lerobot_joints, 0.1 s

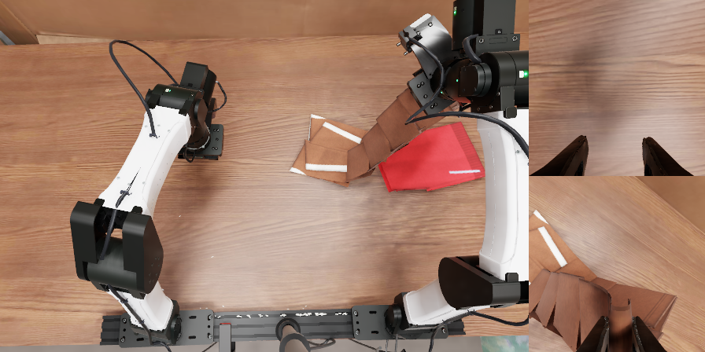R joints 2 99 123 -83 5 -32, 395 -251 346, 54 -9 -84, 44 -82 37, 11. L joints -14 107 90 -67 0 -10, 364 164 132, 9 -2 -100, -6 -100 1, 35. Camera 35 36 906, 33 0 -94, -2 -100 0
{"right_j1.pos": 2.2, "right_j2.pos": 98.9, "right_j3.pos": 122.6, "right_j4.pos": -83.2, "right_j5.pos": 5.3, "right_j6.pos": -32.0, "right_grip.pos": 13, "left_j1.pos": -14.0, "left_j2.pos": 106.8, "left_j3.pos": 89.8, "left_j4.pos": -67.5, "left_j5.pos": -0.2, "left_j6.pos": -10.2, "left_grip.pos": 39}

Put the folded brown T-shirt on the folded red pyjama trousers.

{"right_j1.pos": 2.2, "right_j2.pos": 98.9, "right_j3.pos": 122.6, "right_j4.pos": -83.2, "right_j5.pos": 5.3, "right_j6.pos": -32.0, "right_grip.pos": 0, "left_j1.pos": -22.5, "left_j2.pos": 115.9, "left_j3.pos": 98.7, "left_j4.pos": -68.9, "left_j5.pos": -0.4, "left_j6.pos": -14.2, "left_grip.pos": 40}
